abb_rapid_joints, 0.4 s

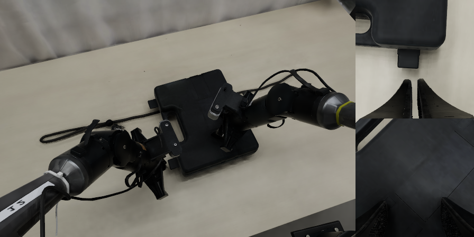R joints 12 100 -49 35 26 -65, 333 -147 75, 30 35 -89, 79 -62 2, 54. L joints -37 105 -59 -27 35 62, 260 27 74, 7 -35 -93, -98 -20 0, 6. Camera 80 27 656, 45 -10 -89, -22 -98 0
T_ROB_R: MoveAbsJ [12.4,99.9,-49.3,35.2,26.3,-65.3], vmax, fine, tool0;
T_ROB_R: g_MoveTo 53.9;
T_ROB_L: MoveAbsJ [-37.4,105.4,-58.7,-27.0,34.9,61.9], vmax, fine, tool0;
T_ROB_L: g_MoveTo 6.2;

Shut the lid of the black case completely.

T_ROB_R: MoveAbsJ [12.4,99.5,-49.2,35.0,27.0,-65.2], vmax, fine, tool0;
T_ROB_R: g_MoveTo 54.3;
T_ROB_L: MoveAbsJ [-37.8,106.0,-59.6,-26.3,33.9,61.3], vmax, fine, tool0;
T_ROB_L: g_MoveTo 5.4;
